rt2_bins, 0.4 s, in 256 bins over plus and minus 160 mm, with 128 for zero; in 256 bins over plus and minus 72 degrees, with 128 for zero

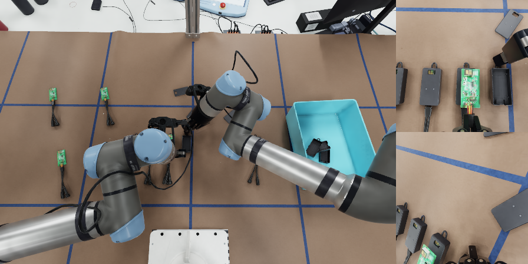R 480 13 16, -18 47 -86, 31 -80 -50, 0. L 376 74 54, 17 0 -99, -2 -100 0, 12. Camera 193 -21 796, 34 -1 -94, -1 -100 1

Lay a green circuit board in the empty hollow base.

0 127 128 130 128 128 128 255 128 128 128 128 128 128 255
